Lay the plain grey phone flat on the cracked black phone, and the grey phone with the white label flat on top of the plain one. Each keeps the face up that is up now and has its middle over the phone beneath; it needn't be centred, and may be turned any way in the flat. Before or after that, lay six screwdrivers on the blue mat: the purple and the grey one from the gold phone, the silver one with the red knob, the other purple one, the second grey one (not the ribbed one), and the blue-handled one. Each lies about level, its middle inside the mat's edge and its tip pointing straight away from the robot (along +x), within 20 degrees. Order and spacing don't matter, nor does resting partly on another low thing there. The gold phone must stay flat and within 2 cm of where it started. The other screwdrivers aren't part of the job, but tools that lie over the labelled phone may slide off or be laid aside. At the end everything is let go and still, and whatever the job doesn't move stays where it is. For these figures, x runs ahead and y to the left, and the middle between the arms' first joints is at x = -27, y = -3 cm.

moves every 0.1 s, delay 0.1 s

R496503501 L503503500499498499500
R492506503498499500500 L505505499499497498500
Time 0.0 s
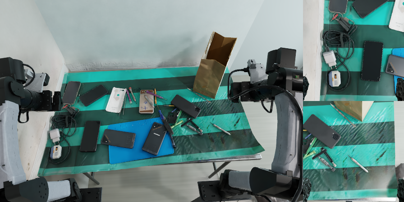C556 R582644354495588547600502506094 L405649345497589545600501506094

R483513506496499499494 L511511499497492496500
R475518510496498498494 L516515499497489495500
R470524513494499498489 L519516499497485494500
R470526515494500497492 L518516498497482494500
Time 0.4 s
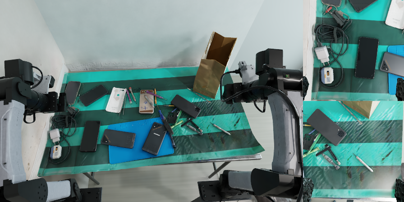C556 R575649355494590543599502511087 L409654345499592540599496510094

R473523516495501497500 L515512497498481495500
R473523515495502497491 L515512497499480495500
R473524515495502497492 L516513497499479495500
R470526515495502497500 L517514497498478495500
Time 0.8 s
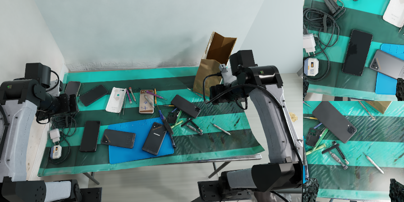C556 R565656358494593535599500515076 L416661344500594533597491524094

R469527515494501497492 L517513497498478495500
R469527515494501497492 L516513497498478495500
R468526515494501497495 L516516497497478496500
R468526515495501498491 L516517498497477496500
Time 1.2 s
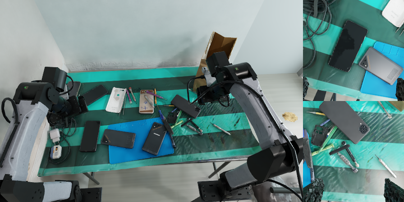C556 R554666362496596527598499518067 L423667343500596529591488540094

R467524515495500498491 L517518499496477496500
R467521516496500498495 L516520500496477497500
R465520517496499498492 L517522500495477497500
R464518518496499499492 L517523499494478498500
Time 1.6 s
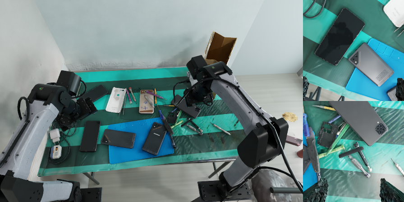C556 R543676365498598518598498522056 L430672342501597524581485557094

R464519517496499499495 L517522499495478498500
R464520516495499499491 L517522499494478498500
R463521513495499499492 L517522498494477499500
R463521512494498499500 L517522499494477499500
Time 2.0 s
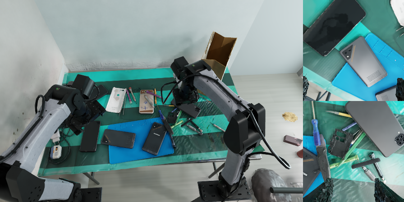C556 R532684370499599512597498525045 L437679342501598518569486571094

R463523510493498499493 L518524497494477499500
R463524509492498500493 L518525497493476499500
R468523504492498500500 L517523496494478500500
R473523499491498499495 L520527496493476500500
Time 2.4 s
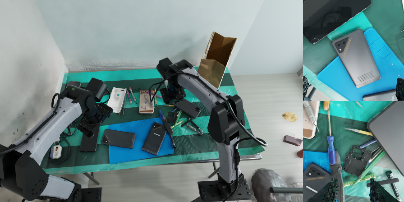C556 R520692377500600509596498528037 L444686342500599513554489583094

R475522496490499499495 L524530495492475499500
R482515494491499499500 L518525495493479500500
R487515490491500499500 L517525495493480500500
R492514487491500498500 L517524494493481499500
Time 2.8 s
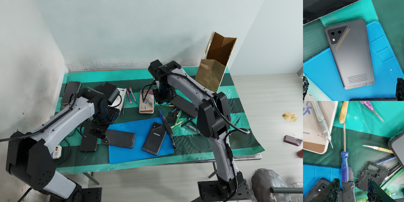C556 R512699380499600506595499530032 L451694342499600507537493593094

R493512488492500498500 L515522493493483499500
R494513488493500498500 L512522492493486500500
R496512486493500498500 L509519492494488500500
R497510487494500499500 L507517492494491500500
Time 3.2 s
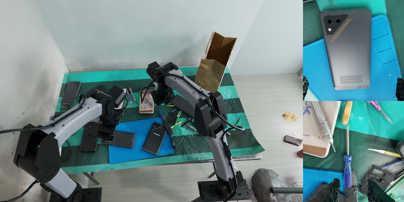C556 R511702380500600504595499531032 L456700343499600504524496597094

R497512487494500499500 L505517491494493501500
R498514488494500499500 L503516492495495501500
R497514488495500499500 L501515491495497501500
R497513489495500499500 L500514491496498501500
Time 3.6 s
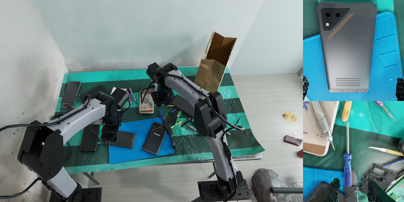C556 R511703379501600502595499531032 L457704343500600503518497598094

R496512490495500499500 L499513492496498501500
R496510491496500499500 L499511492496499501500
R496510491496500499500 L499510492496499502500
R496511490496500499500 L499510492495499502500
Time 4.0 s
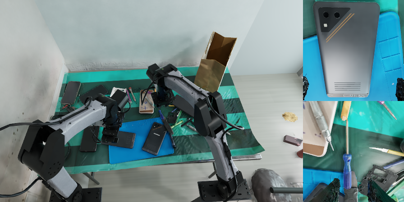C556 R511704379501600502595499531032 L458707343500600504517496598094

R497511490495500499500 L498509491495499502500
R497510489495500499500 L498507490495499502500
R497509490495500499500 L498505490495499502500
R497509490495500499500 L498505490495499502500
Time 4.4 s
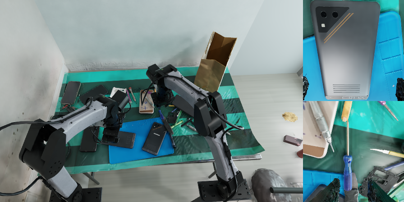C556 R511705379500600502595499531032 L458708343500600503517497599094

R497508491496500499500 L498505490495499502500
R499507493497500499500 L498504491495499502500
R501503495 L497503491496500502500
R502501498 L497501492496500501500
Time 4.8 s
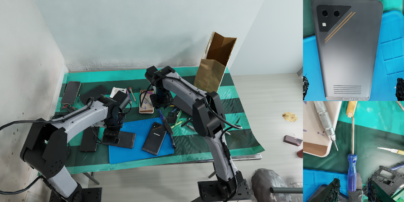C556 R510707377501600500595499531032 L458709342499600502516498599094

L497500494
L497500496
L498500498
hold
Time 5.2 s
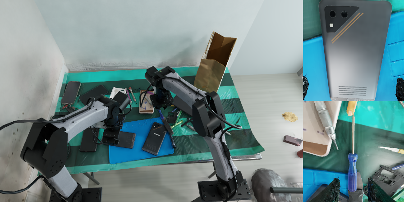C556 R510707377501600500595499531032 L458709341499600499516501599094

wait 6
L501502501
L501504501
L502509501
L503514502
L505516505
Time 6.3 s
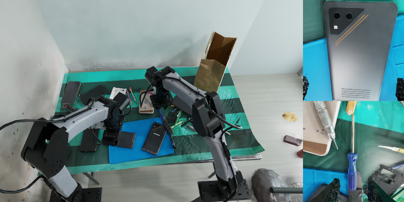C556 R510707377501600499595499531032 L457711339498600497516503599094

L506516508503500499500
L507514509504500498500
L507512509505500498500
L507508508505500498500
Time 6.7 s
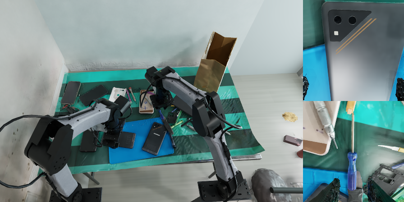C556 R510707377501600499595499531032 L457716339497600495516505599094

L507507509504500498500
L507507508504500498500
L506508508503500498500
L506509507503500498500
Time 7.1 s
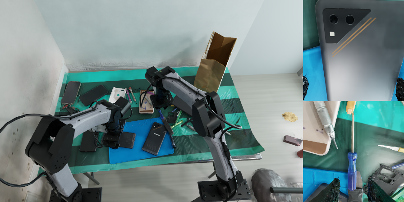C556 R510707377501600499595499531032 L457717339498600496516504599094

L506510507503500498500
L505511506503500499500
L505511506503500499500
L505511506503500499500
L505511506503500499500
L505511506503500499500
L505511506503500499500
L505511506503500499500
L505511506503500499500
L505511506503500499500
L505511506503500499500
L505511506503500499500
L505511506503500499500
L505511506503500499500
L505511506503500499500
L505507506503500499500
L505502507503500499500
L505499508503500499500
L506496509503500499500
L506496510503500499500
L506496510503500499500
L506497510503500499500
L506499510503500499500
L506501510503500499500
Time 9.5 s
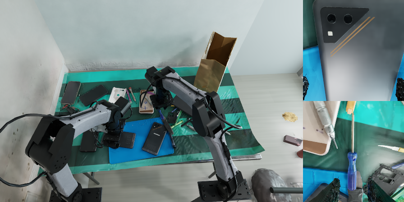C556 R510707377501600499595499531032 L457717339498600496516504599094

L506504509503500498500
L506506509503500498500
L505508509503500498500
L505510509503500498500
L505512508503500498500
L505511508503500498500
L505511508503499498500
L505511507503500499500
L505511507
L504511507
L504511507
L504511507
L505511507
L504511507
L504511507503500499500
L504511507
L504511507
L504511507
L504505507
L504498507
L505493508503500499500
L506488509503500498500
L506486510503500498500
L505486509
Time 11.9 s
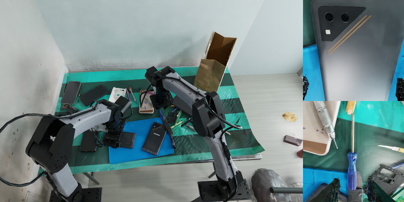C556 R510707377501600499595499531032 L458716340498600497516503599094

L503489506
L502492504
L501496503
L502499504
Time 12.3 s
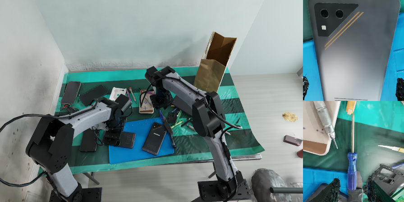C556 R510707377501600499595499531032 L458715341498600498516503599094

L502501504
L502504504
L502507504
L502508504
L502509504
L502510504
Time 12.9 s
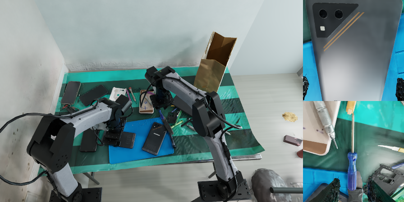C556 R510707377501600499595499531032 L458716341498600497516503599094

L502509504
L502509503
L502508503
L502507503
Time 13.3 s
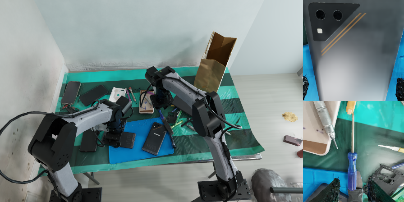C556 R510707377501600499595499531032 L458718341498600497516503599094

L502506504
L502504504
L502503504
L502503504
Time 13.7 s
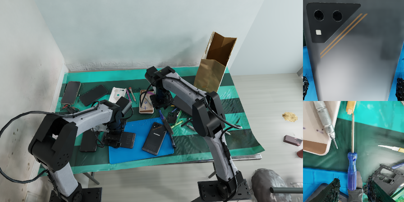C556 R510707377501600499595499531032 L458719341498600497516503599094

L502503504
L502503504
L502503503
L502503503
L502503502
L501503502
L501503502
L501503502
L501503502
L501503502
L501503502
L501503502
L501503502
L501505502
L501507502
L501507502
L501507502
L502507502501500500469
L502507502501500500469
L500506500500500500483
L500506500500500500484
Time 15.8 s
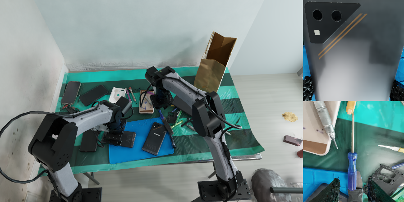C556 R510707377501600499595499531032 L458719342498600499516501599080

L500506499500500500484
R500502500 L500500499
R499504499 L500495499
R499509499 L500482499
R499515500 L500469499
R499519500 L496461500500504500490
R499522500 L494455501501508499490
R499521500 L487457502501516499490
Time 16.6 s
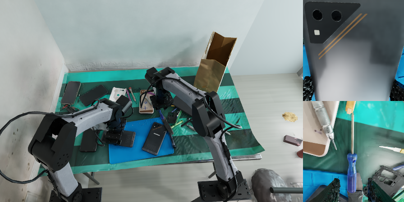C556 R510709376501600499595499531032 L458717342497600498517503598080

R498520501 L481459501501522499490
R498518501 L476464501501527499490
R498516501 L476467501502530499490
R499515500 L477470501502532498490
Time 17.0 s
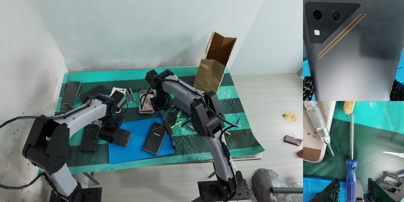C556 R510713376502600499595499531032 L453711342498600496534504594080

R499515500 L477473502503532498490
R499514500 L476476501503533498490
R499513500 L476479500502533499490
R499512500 L476482498502533499490
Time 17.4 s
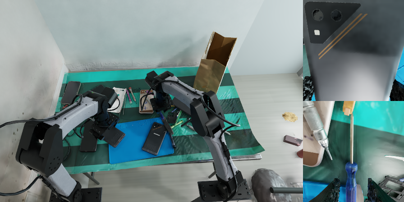C556 R510714377501600499595499531032 L446708344499600498559502581080

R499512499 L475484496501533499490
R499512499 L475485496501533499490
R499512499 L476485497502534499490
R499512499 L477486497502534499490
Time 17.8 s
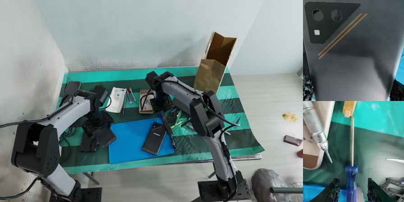C556 R510715377501600499595499531032 L438707345500600498581502558075

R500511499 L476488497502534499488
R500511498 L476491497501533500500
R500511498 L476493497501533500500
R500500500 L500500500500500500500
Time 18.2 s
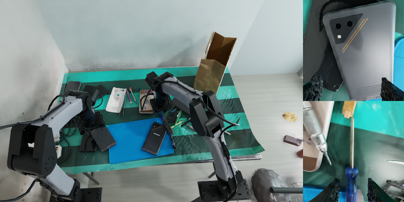C556 R510716377501600499595499531032 L431707344500600497593501536063

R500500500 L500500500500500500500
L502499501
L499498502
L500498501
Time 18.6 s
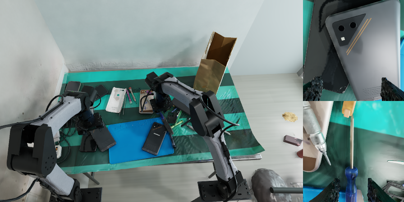C556 R510716377501600499595499531032 L431708344500600496594501533063

L500498501
L499498501
L499498501
L500498501
L500498501
L500498501501500500531
L500498501501500500531
R500502500 L501498502501499500517
R500503499 L502498502501498501500
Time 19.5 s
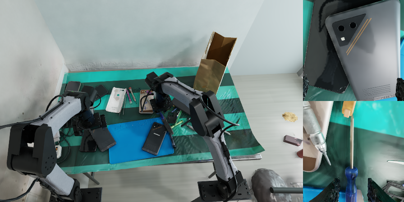C556 R510716377501600499595499531032 L431708344500600496594501533094

R499505499 L504498503502494502500
R499507499 L506498504502490502500
R499507499 L510498506503486504500
R499507499 L511498507504483505500
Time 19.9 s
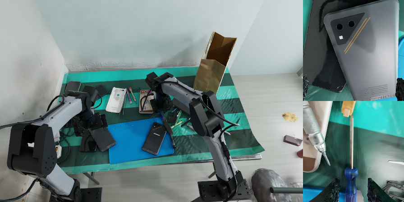C556 R510717377501600499595499531032 L432708344500600496593501537094

R499506499 L507498508503485505500
R498506500 L504499510504485505500
R498505500 L503500511504485506500
R498505500 L503499511504488505500
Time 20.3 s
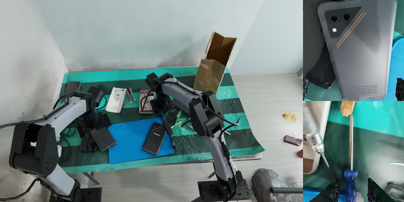C556 R510717376501600499595499531032 L435708344498600497588503548094

R498505499 L502501511504490505500
R498506499 L500502511504492504500
R499505499 L499503510504494504500
R499504499 L499504509503496504500
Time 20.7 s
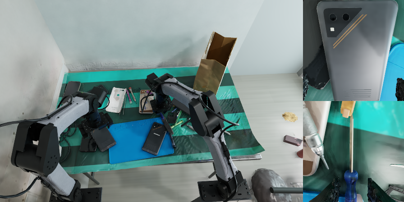C556 R510718377501600499595499531032 L436709345496600498583504555094

R499503499 L498503507502497504500
R499502499 L498503505502498503500
R499502498 L498501504502498503500
R499502498 L497501504501499503500
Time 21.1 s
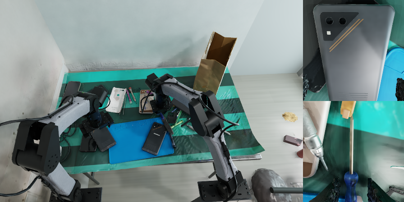C556 R510718377501600499595499531032 L437710346496600499582504556094

R499502499 L497501502501499503500
R499502498 L497501502501499503500
R500502498 L498501502501499503500
R500502498 L498501501
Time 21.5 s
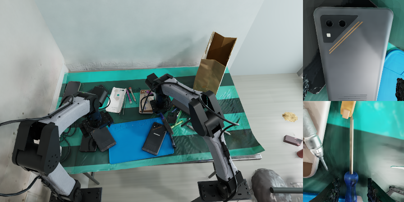C556 R510718377501600499595499531032 L436710347495600500582504557094

R500502498
R500502498
R500502498
R500502498
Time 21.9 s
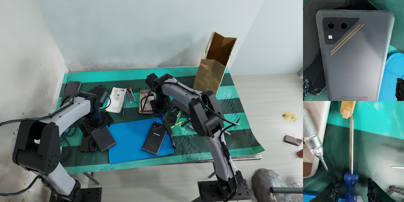C556 R510718377501600499595499531032 L436710347493600501582506557094

R500502498
R500502498 L501503501
R500502498 L501505501499499500500
R500502498 L501509502
R500502498 L501510502
R500502498 L501510502
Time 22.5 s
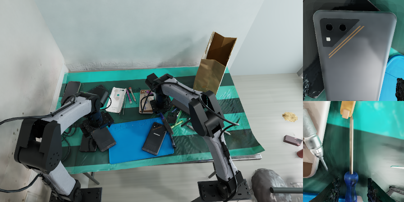C556 R510718377501600499595499531032 L436712347492600500581506558094

R500502498 L501510501
R500501498 L500511499
R500502498 L500511498
R500502498 L500510497
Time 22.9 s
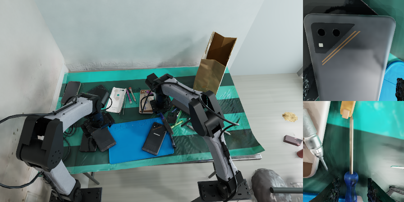C556 R510718377501600499595499531032 L436715348493600500581506558094

R500502498 L500509497
R500502498 L500508497
R500502498 L500508497
R500501498 L500506497
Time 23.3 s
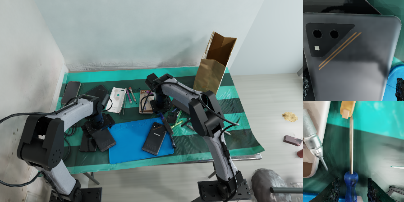C556 R510718377501600499595499531032 L436717348493600500581506558094

R500502498 L500505497
R500502498 L500503497
R500502498 L499503496
R500502498 L499503496
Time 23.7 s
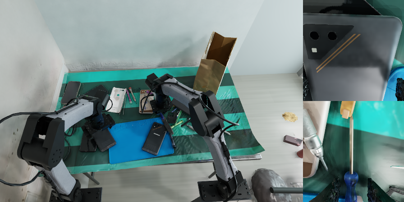C556 R510718377501600499595499531032 L436718348493600501581505558094

R500502498 L499502496
R500501498 L500501497
R500502498
R500502498
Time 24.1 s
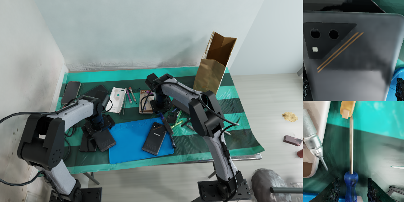C556 R510718377501600499595499531032 L436718347493600500581506558094

R500502498
R500502498
R500502498
R500502498
R500502498499500500468 L500500500500500500469
R500501498499500500468 L500500500500500500469
R503502499499500499488 L500500500500500500484
R504501500499501499490 L500500500500500500484
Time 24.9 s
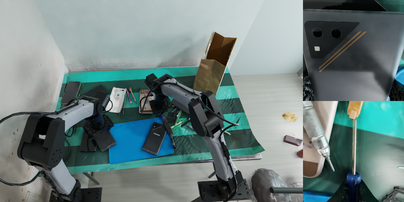C556 R509718376500600500595500531011 L436718347492600500581506558080

R503501500499501499490 L500500500500500500484
R503501500499501499490
R506497500 L500495500
R508493501 L500490500
R509483501 L500477500
R509472500 L500464500
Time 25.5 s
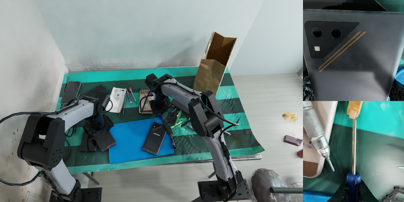C556 R509718376500600500595500531011 L436718347492600499581507558080

R508458500 L498458501500503500490
R507444502 L496456503502506499490
R506449503 L496464500502506498490
R504457494 L491469499501513498490
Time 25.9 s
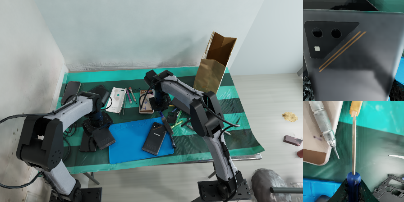C556 R508709378499600500595501531011 L436711347492600498583508556080

R502464485498502499490 L487471500500520497490
R491465477499503499490 L484473502500523496490
R479463472502504500490 L485474503501524494490
R476464471503505501490 L489477503502523494490
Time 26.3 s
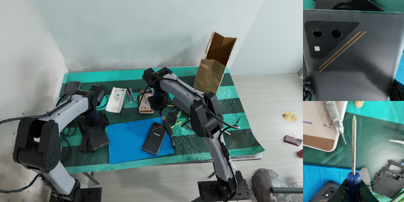C556 R507708373502600496595499530011 L432709346492600496589509544080

R475464470505506502490 L492480503502522493490
R478464471505508502490 L493482503502522493490
R479465471506509502490 L493484502502522493490
R487467482506508502490 L496484502503517494490
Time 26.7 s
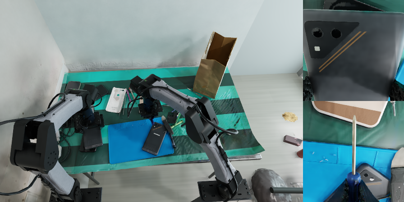C556 R496706362503600497596498528011 L427709346494600496596507526080

R487470481505508502490 L497487501503516494490
R485471481506508502490 L497490501503516494490
R481471477506509502490 L495494501503516494490
R486471483506506502490 L497493501503513494490
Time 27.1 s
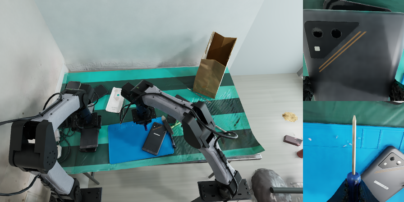C556 R489706353503600497597498523011 L425709346495600495599506512080

R484471483506507502490 L499497503504510494490
R483472484507508502490 L501500505505508494490
R478472481507509503490 L501505505505507494490
R483472487507506503490 L502501506505506495490
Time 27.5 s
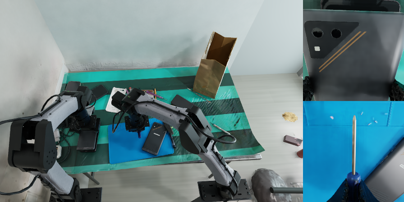C556 R481705343503600499598498518011 L423712345496600494600504503080

R482477486506506502490 L503501507505504495490
R482483486506508501490 L504502508505503495490
R480487486506508501490 L504504506504502495490
R481500483505507500490 L504505505503502495490
